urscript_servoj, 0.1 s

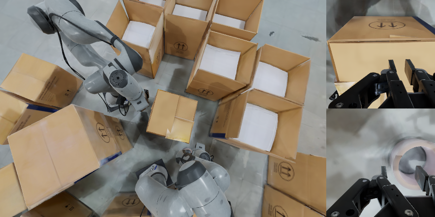R joints 18 27 -16 -160 -18 187 -73, 337 -361 112, 0 -9 -100, -100 -9 1, 46. L joints -79 -61 18 -165 22 113 -34, 164 120 471, 13 -11 -99, 66 75 0, 20. Camera 184 -78 1204, 8 17 -98, 90 -44 0
servoj([0.3140, 0.4786, -0.2775, -2.7924, -0.3055, 3.2611, -1.2734]) # right
rq_move(120) # right
servoj([-1.3781, -1.0598, 0.3213, -2.8872, 0.3879, 1.9796, -0.5850]) # left
rq_move(197) # left

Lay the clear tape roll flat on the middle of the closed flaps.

servoj([0.3115, 0.5577, -0.2661, -2.7620, -0.2983, 3.3120, -1.2628]) # right
rq_move(198) # left
